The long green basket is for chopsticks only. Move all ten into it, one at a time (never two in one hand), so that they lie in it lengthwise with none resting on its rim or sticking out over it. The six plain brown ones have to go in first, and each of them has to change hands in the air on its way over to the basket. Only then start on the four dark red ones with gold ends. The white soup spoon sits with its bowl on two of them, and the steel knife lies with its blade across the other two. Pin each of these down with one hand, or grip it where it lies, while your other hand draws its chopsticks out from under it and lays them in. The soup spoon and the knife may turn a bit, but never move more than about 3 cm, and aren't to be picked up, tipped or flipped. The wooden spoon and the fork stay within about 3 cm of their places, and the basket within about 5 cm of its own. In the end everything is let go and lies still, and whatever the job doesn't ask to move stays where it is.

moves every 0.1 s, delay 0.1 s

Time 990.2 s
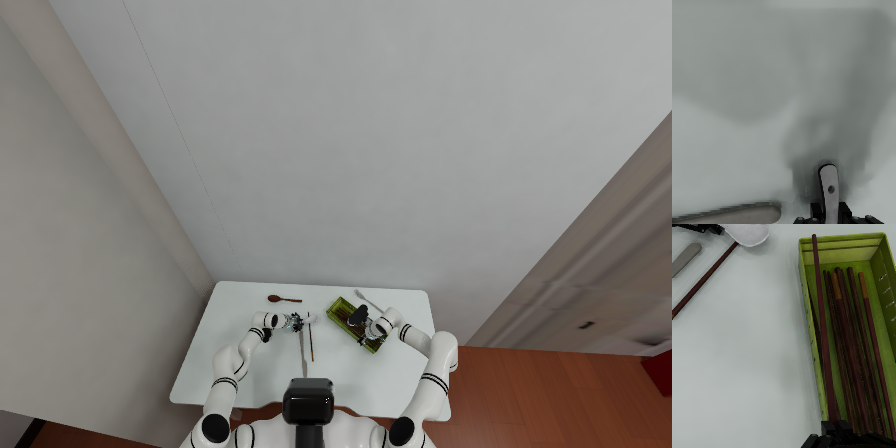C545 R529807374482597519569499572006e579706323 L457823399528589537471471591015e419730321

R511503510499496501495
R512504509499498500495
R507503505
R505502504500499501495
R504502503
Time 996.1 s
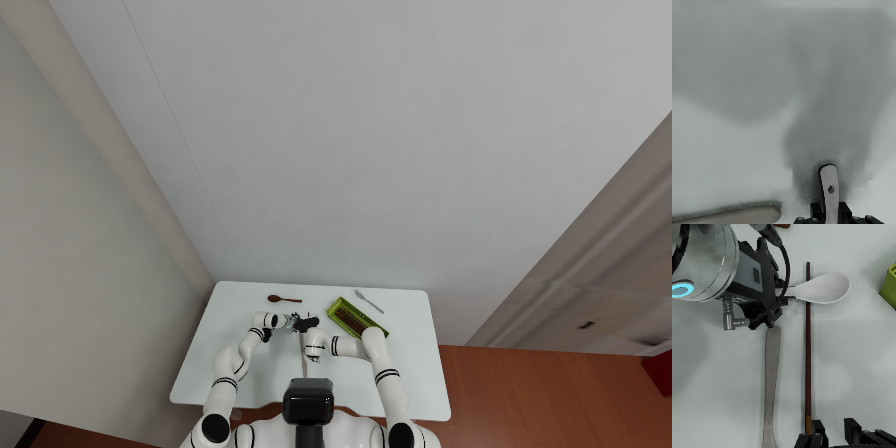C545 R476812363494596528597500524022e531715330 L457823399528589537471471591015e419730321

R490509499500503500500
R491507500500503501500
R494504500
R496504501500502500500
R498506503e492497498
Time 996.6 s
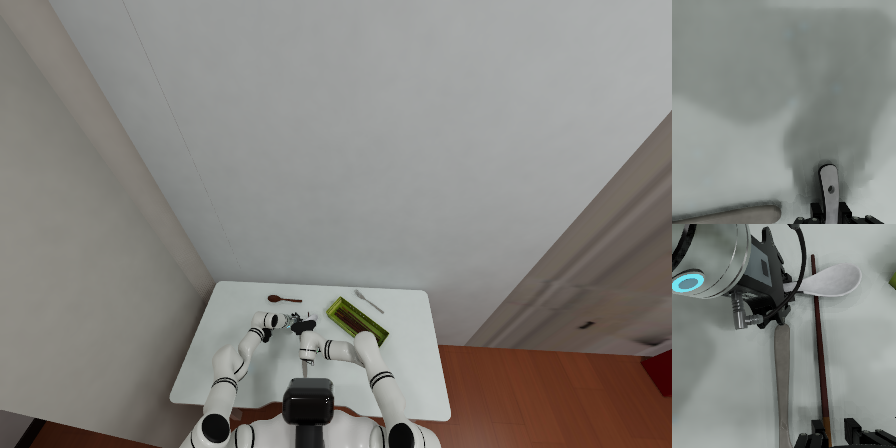C545 R472815363495596528598500518022e525717328 L457823399528589537471471591015e419730321

R498507502501501500500e493497499
R498505502501502501500
R498503501
hold
hold
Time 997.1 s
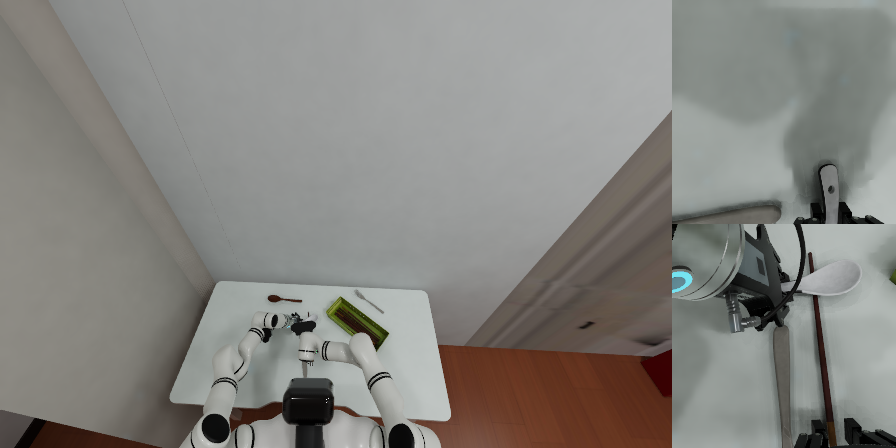C545 R471818363495596529599500515022e523717327 L457823399528589537471471591015e419730321

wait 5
R501503500499499499500
R501507499497498499500
R500511498497499500500
R500513499497500500500
R500511499
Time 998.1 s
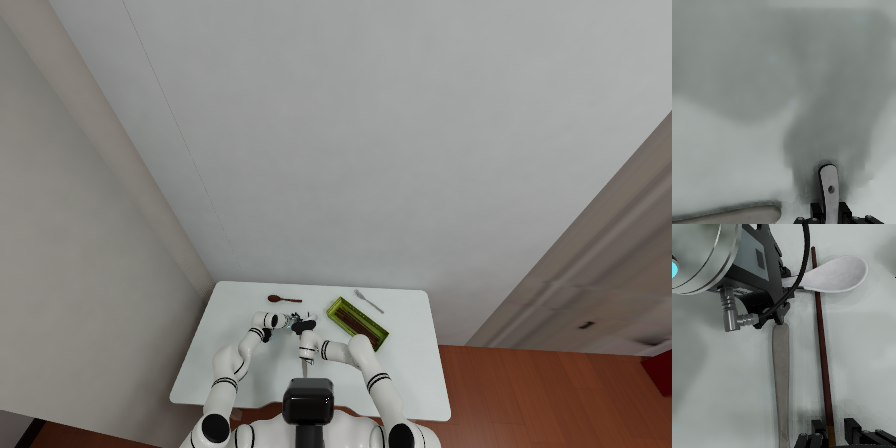C545 R472821364496596527598499518022e522719326 L457823399528589537471471591015e419730321

R498507499
R497505498500500501491
R498505499500500501491
R500503499500500500494e497497501
R500502499e497495501
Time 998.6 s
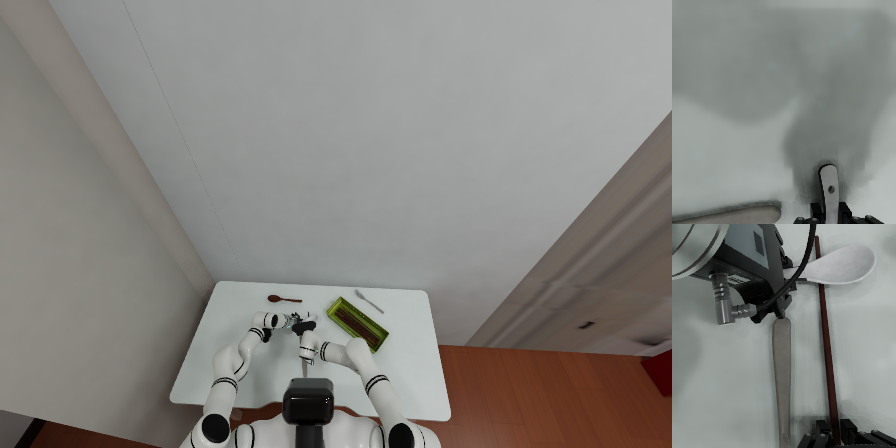C545 R472824364496596526598500517014e520721325 L457823399528589537471471591015e419730321

R499501499500500500487
R499502499499500501488
R500499493499500500495
R502497486499500500495
R504497475500499500495
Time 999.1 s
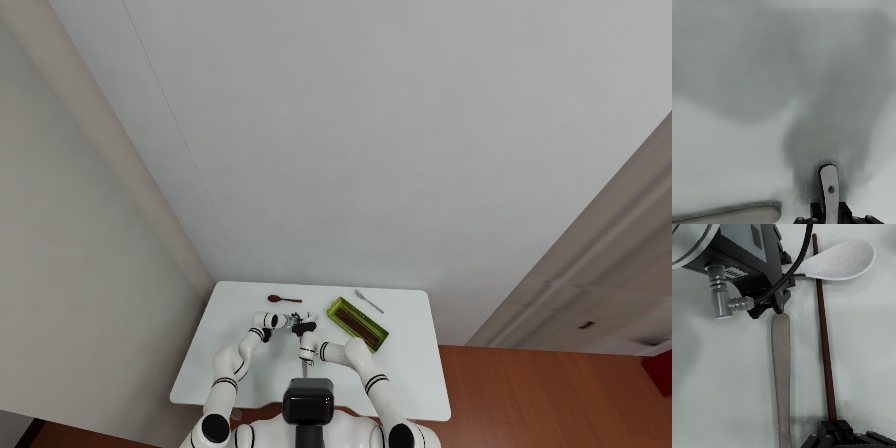C545 R472825363496597526599500517006e520720325 L457823399528589537471471591015e419730321

R508498470
R507499472
R507488472
R508476467
R515464483501496499495e522485512
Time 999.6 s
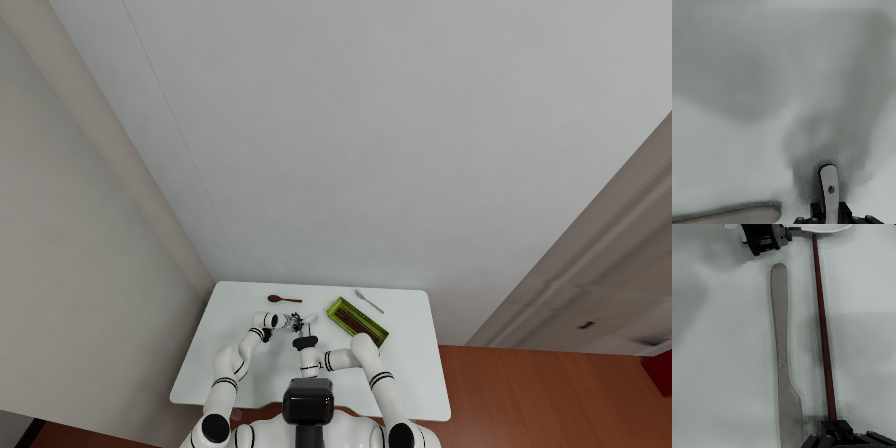C545 R475822346495597525599500517006e526717328 L457823399528589537471471591015e419730321

R522456503501493499495e533479514
R531471519501494500495
R534489522500493500495
R535497522500492500495
R523497515500496500495
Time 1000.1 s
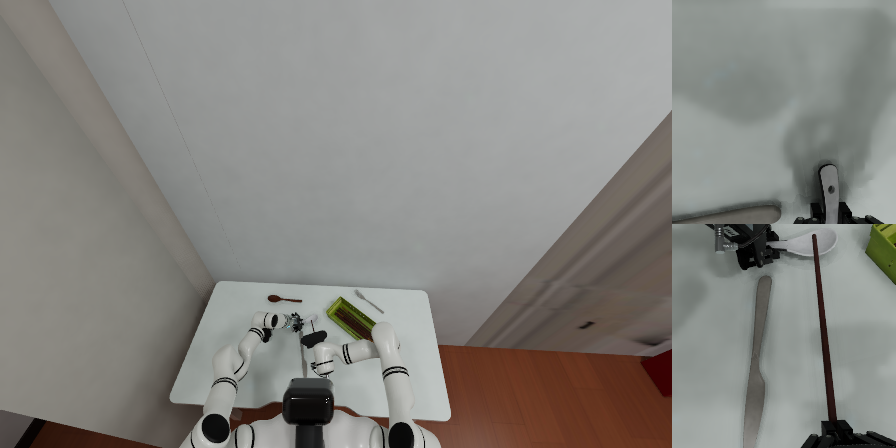C545 R486809349492597525595500531006e541710333 L457823399528589537471471591015e419730321

R523497515500496500495
R526497517500492500495e534499497
R534498522500493500495e540499494
R524499514500496500495
R524498514500496500495
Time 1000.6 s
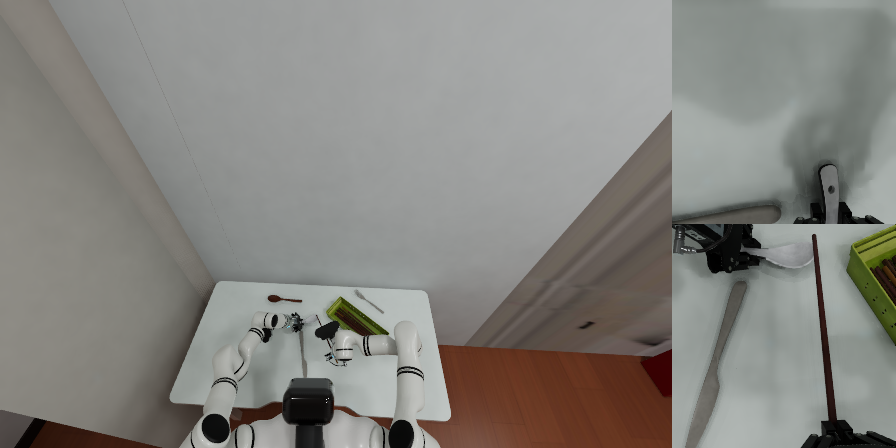C545 R499808357489597524590499543006e557707332 L457823399528589537471471591015e419730321

R526498517499493501495
R535498521500494500495
R525498515500497500495
R523498514500496500495e519500492
R526498517500493500495e521500491
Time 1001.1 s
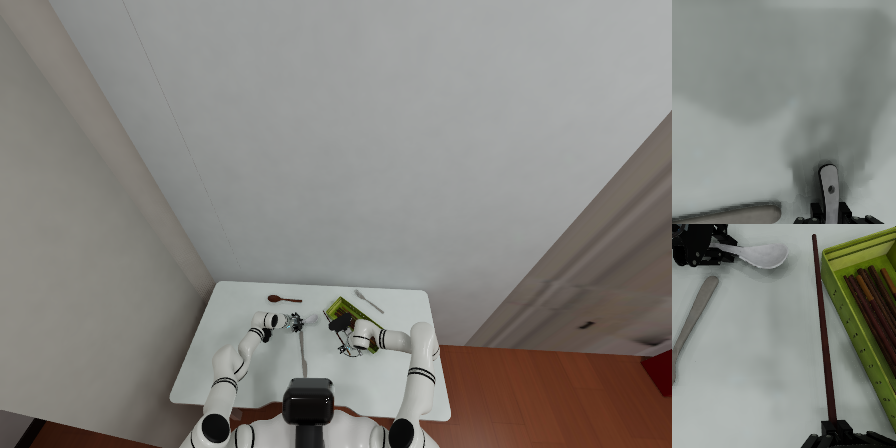C545 R511807365486597522584499554006e568704330 L457823399528589537471471591015e419730321

R535499520499494500495
R523498514499496501495
R522498516500497501495
R525500517500493501495
R532500520500494500495
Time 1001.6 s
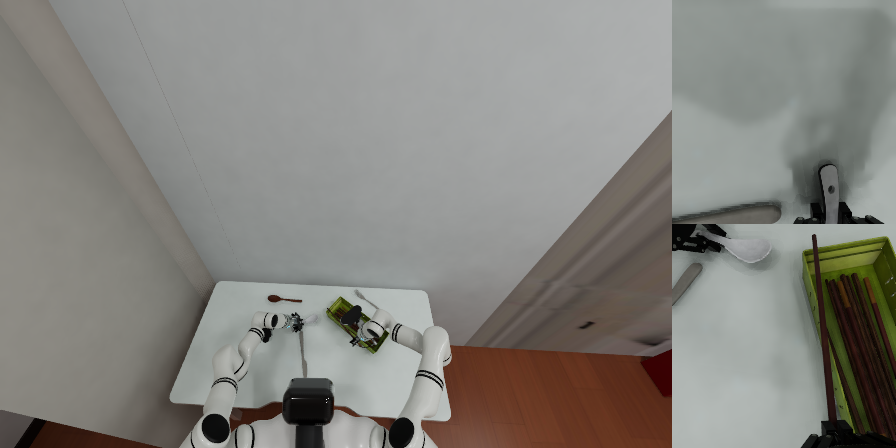C545 R523807373483597520575500566006e575704326 L457823399528589537471471591015e419730321

R522500513499497500495
R517502510499497500495
R515503510500496501495
R516504508499497501495
R513503506499497500495
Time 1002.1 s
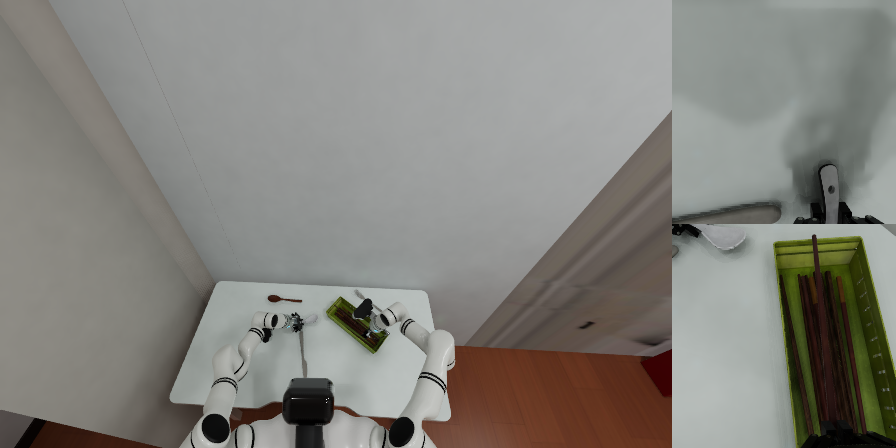C545 R534807380482597518568499573006e577706324 L457823399528589537471471591015e419730321

R509502505
R505501504499499501495
R505501503499498501495
R504502502
R504502502500499500495
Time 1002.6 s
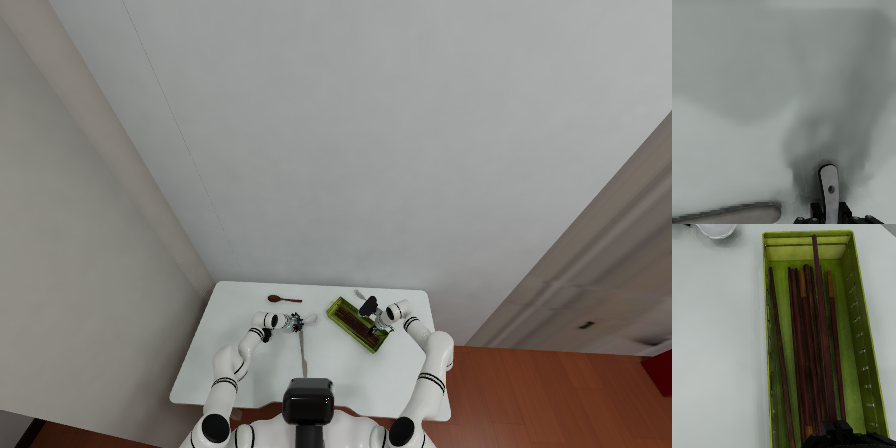C545 R539808383481597517565499576006e577707324 L457823399528589537471471591015e419730321

R504501502500498501495
R504501502
R502501501
hold
R498499499
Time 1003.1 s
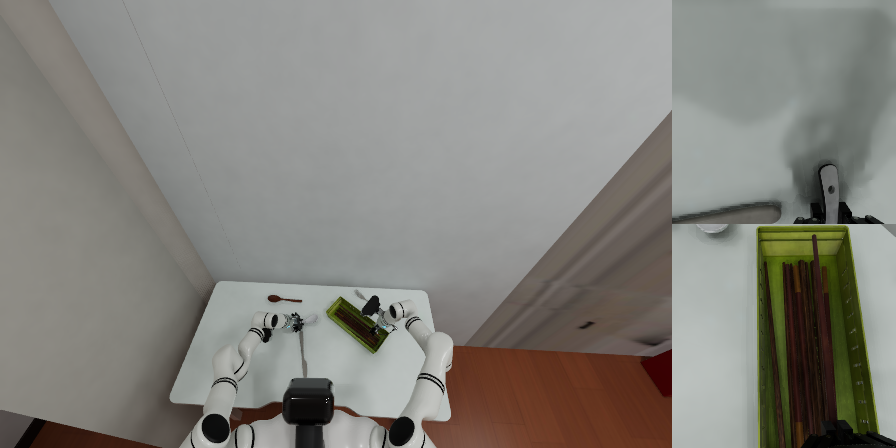C545 R541809384480597517564499577006e577709324 L457823399528589537471471591015e419730321

R498499499
R498499500
hold
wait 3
R499504500
R500509500
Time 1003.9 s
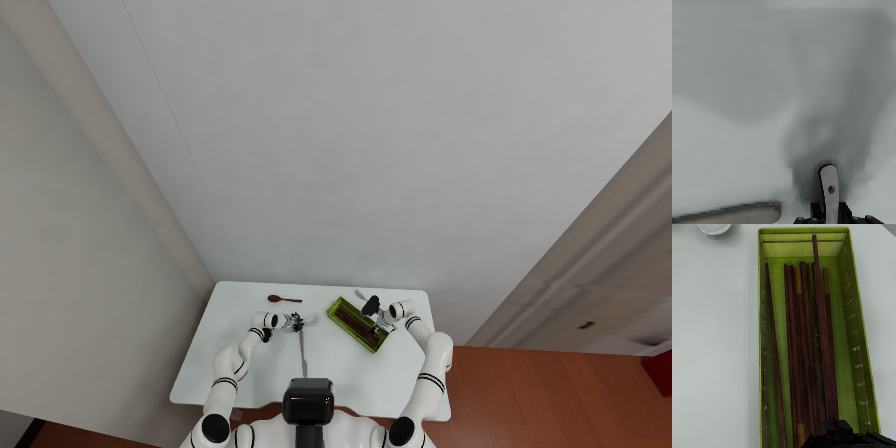C545 R541809384480597517564500577006e576709324 L457823399528589537471471591015e419730321

R500516500
R501522499
R500521498
R500518498
R500513500
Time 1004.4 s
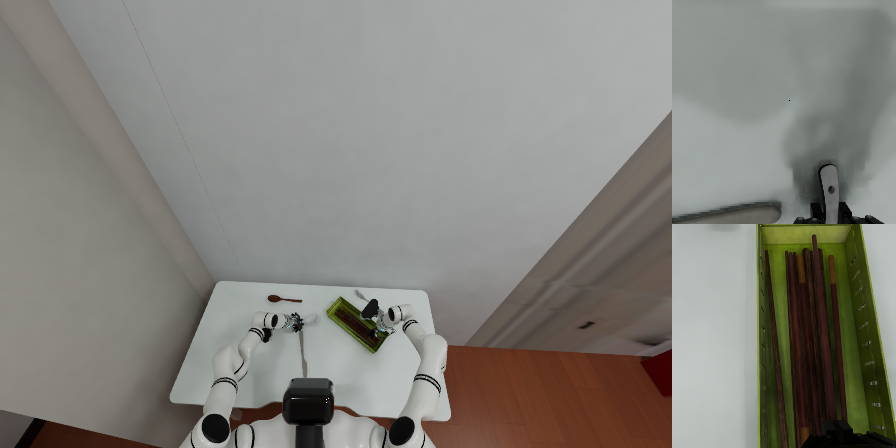C545 R541817384480596517564500577006e574714324 L457823399528589537471471591015e419730321

R500510500
R500505500500500500514
R500502500500500500509
R501500500500500500507
hold
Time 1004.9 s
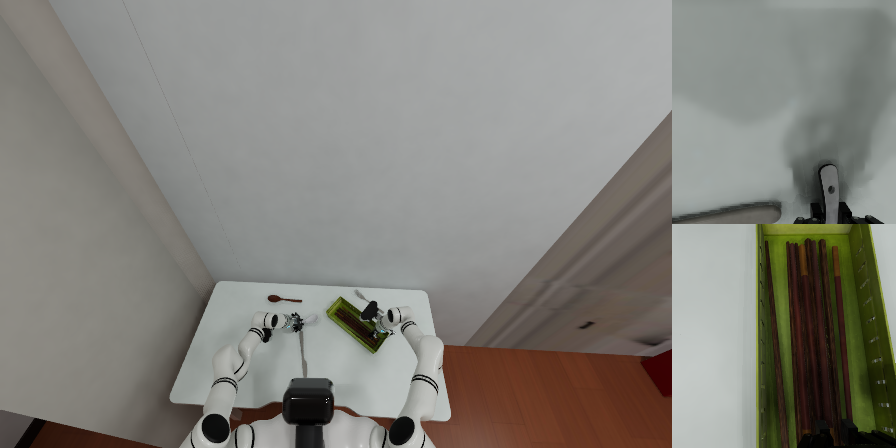C545 R541820384480597516563500577015e572716324 L457823399528589537471471591015e419730321

hold
hold
L500498501501500500514
L500497500501500500513
R500493500 L498492498500500499510
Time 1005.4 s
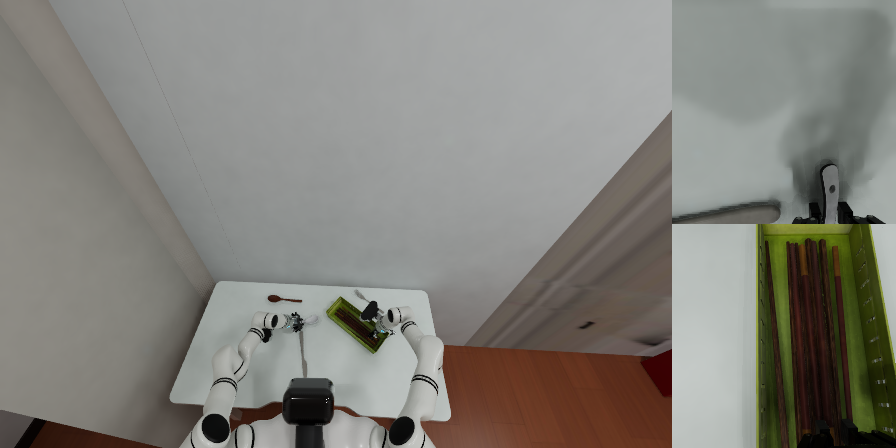C545 R541820384480597516563500577015e572716324 L457823400528588538471470591021e417730321

R500486500 L496488494
R501470501 L492474494
R502458502 L490463493
R503451504 L489458496
R502451503 L491457499
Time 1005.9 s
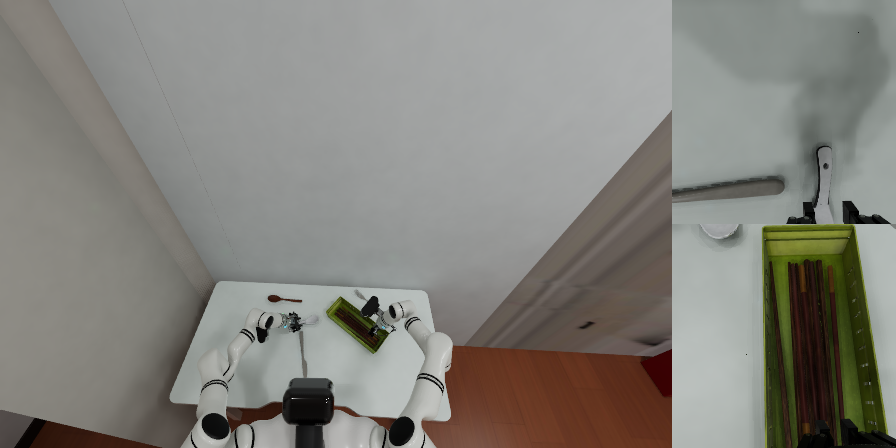C545 R540807383479597516564501577015e577708324 L455812395529589536471472591027e408729319

R502463502 L496466502
R502475502 L498476503
R501489500 L501487502
R499496501 L502492503
L502495503
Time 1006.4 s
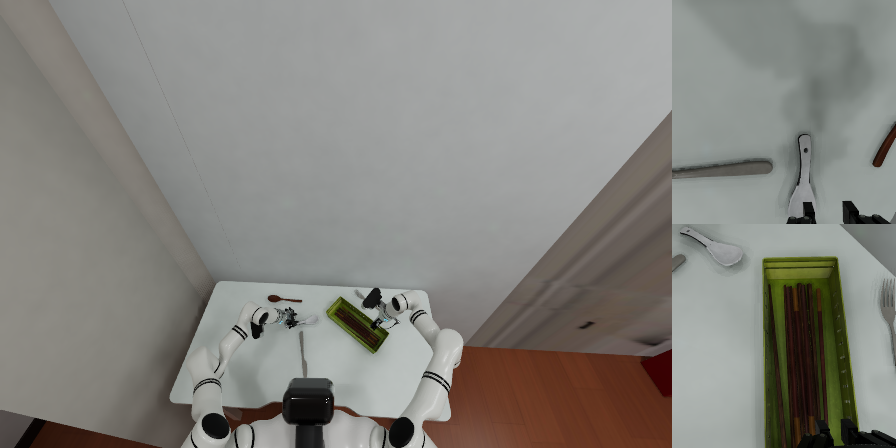C545 R541794384480597517564500577015e580699323 L453801394528589537471471591027e402725319

L503495503
L503495503
L502496502
L502497502
L501498501
hold
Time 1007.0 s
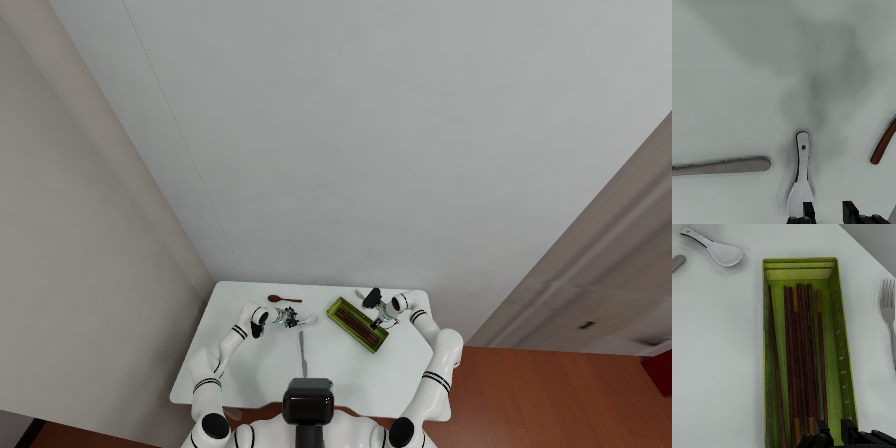C545 R541794384480597517563500577015e580699324 L453800395528588537471471591027e402725319

hold
hold
hold
hold
hold
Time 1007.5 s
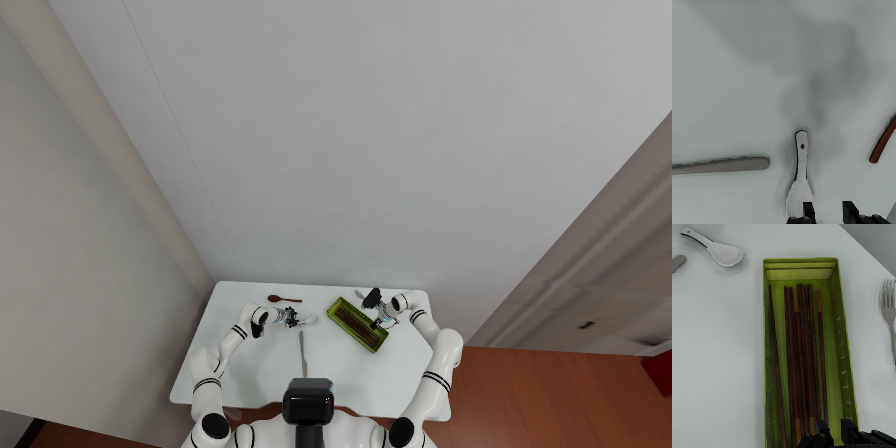C545 R541794384480597517563500577015e580699324 L453800395529588537471471591027e402725319

hold
hold
hold
hold
hold
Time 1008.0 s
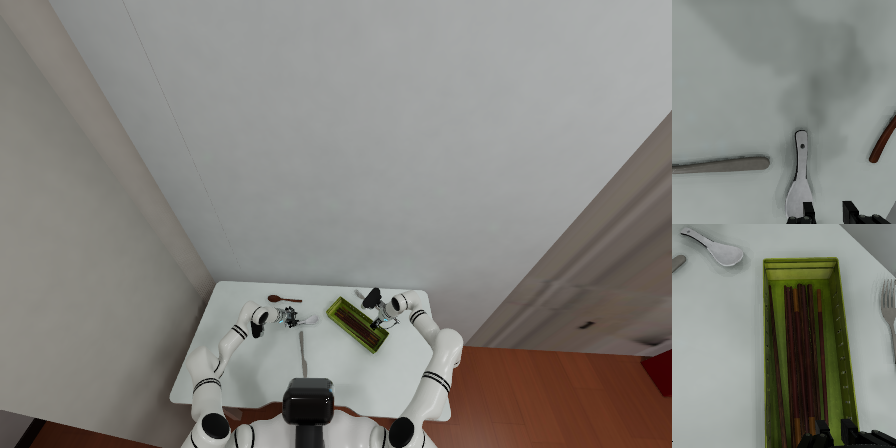C545 R541794384480597517563500577015e580699324 L453800395529588537471471591027e402725319

hold
hold
hold
hold
hold
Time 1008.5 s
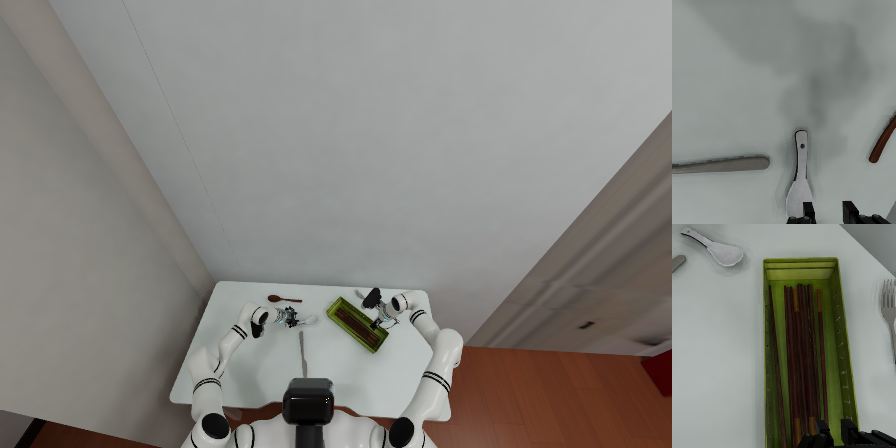C545 R541794384480597517563500577015e580699324 L453800395529588537471471591027e402725319

done
